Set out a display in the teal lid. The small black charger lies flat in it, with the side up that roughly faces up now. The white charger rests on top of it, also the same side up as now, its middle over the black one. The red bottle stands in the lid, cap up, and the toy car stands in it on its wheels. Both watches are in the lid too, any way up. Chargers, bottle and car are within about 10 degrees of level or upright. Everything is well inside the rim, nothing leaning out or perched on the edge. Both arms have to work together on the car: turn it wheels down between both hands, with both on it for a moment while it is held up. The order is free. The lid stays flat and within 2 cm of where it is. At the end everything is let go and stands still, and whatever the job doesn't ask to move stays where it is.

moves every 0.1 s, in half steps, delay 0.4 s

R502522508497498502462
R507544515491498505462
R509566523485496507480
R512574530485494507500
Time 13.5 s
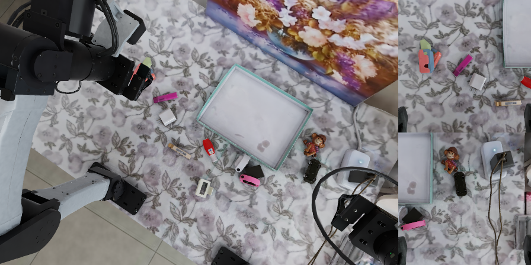C579 R576616233523589539584502446098 L462617306526589537584498446098

R514576534485494507500
R515574533486496504500
R515572533486496504500
R515574533486496504500
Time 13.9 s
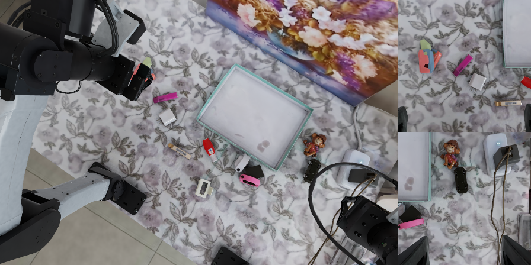C579 R576623234519592535585503447061 L462617306526589537584498446098

R515574533484496505500
R514576531484496505500
R512576530484496505500
R510576529485496507500
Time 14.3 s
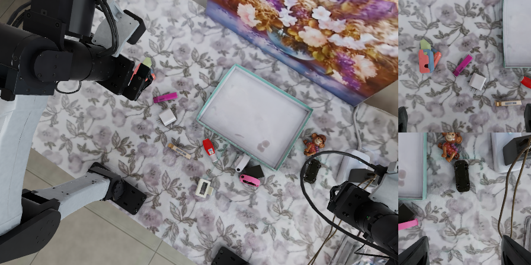C579 R578637240513595527586502450061 L462617306526589537584498446098

R510576529484496508500
R510578529484496508500
R509580527483494506500
R507578526483494506500
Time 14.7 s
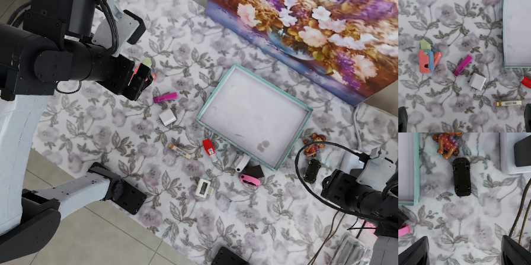C579 R580649244509598519588501452061 L462617306526589537584498446098

R503554517486496504500
R501548513489496505500
R503538512490496503500
R503538512489496505500
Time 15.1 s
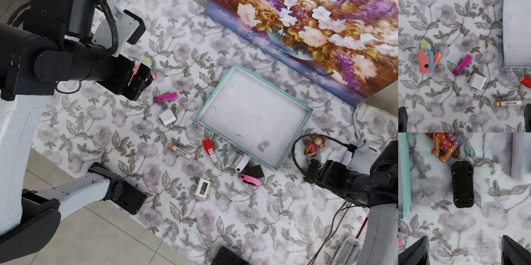C579 R582662249505599511589501454061 L462617306526589537584498446098

R500536512489496505500
R503526512492496502500
R503516512493496500500
R503512512495496499500
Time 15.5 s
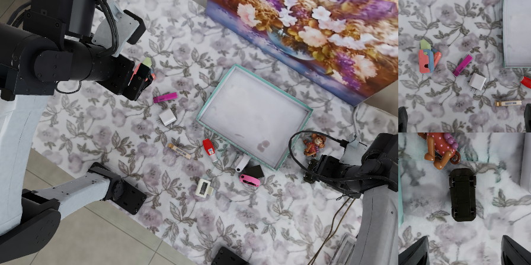C579 R583669251502600507589501454061 L462617306526589537584498446098

R502512511494496501500
R501514509494496501500
R501514509494496501500
R500512507494496501500
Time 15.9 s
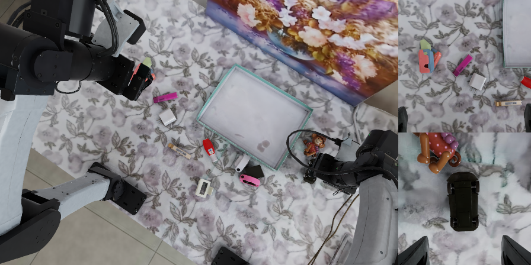C579 R584673253501600504589501455061 L462617306526589537584498446098

R499506505
R499500505
R498498504
R497498502
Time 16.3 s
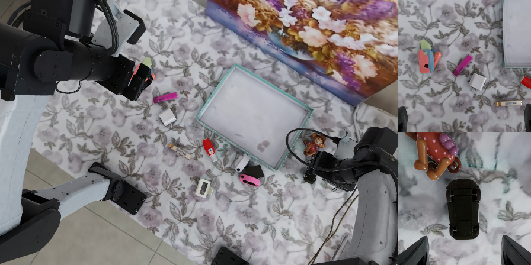C579 R584676254500600502590501456061 L462617306526589537584498446098

R495500499
R494502494
R497500495
R498500497
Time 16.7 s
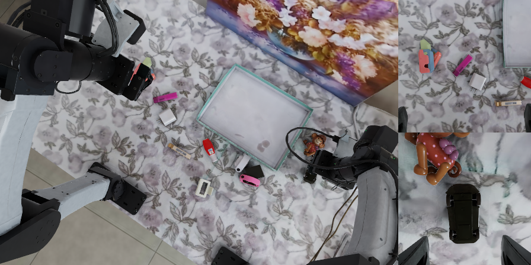C579 R585676255501600502590500456061 L462617306526589537584498446098

hold
hold
hold
hold
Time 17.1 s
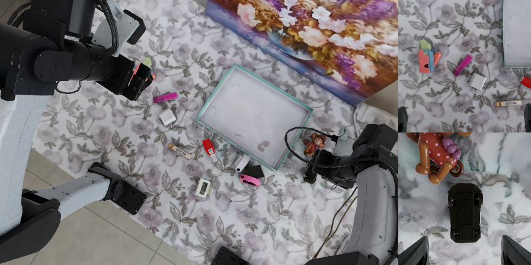C579 R584676254500600500590500457061 L462617306526589537584498446098

hold
R499520498
R499534498
R498546497
R497542495
R499538498
R501532502
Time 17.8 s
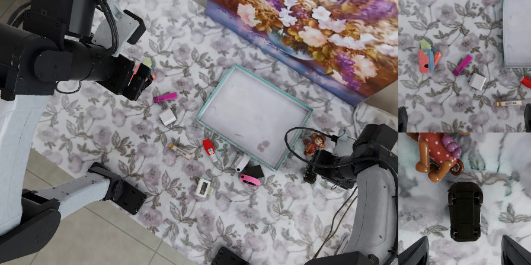C579 R584677255500600500590500457061 L462617306526589537584498446098

R500532500
R498532497
R498528497
R498528497
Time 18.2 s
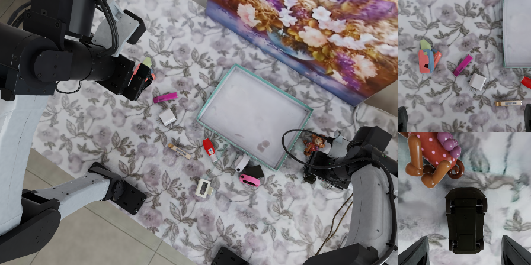C579 R584682254500600500590500457061 L462617306526589537584498446098

R498528497
R497526495
R497522495
R498516497
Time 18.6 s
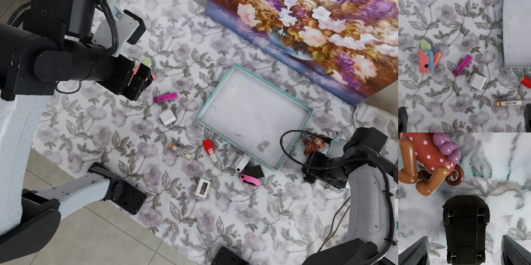C579 R584685254500600500590500457061 L462617306526589537584498446098

R497512495
R497512495
R496512493
R496512493
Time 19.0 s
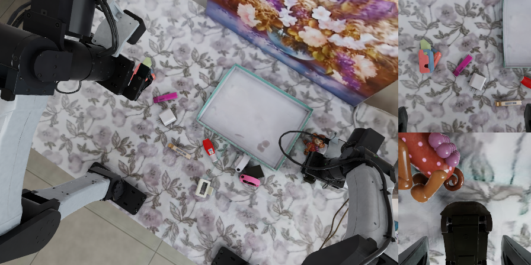C579 R584687255500600500590500457061 L462617306526589537584498446098

R497510495
R498506497
hold
hold
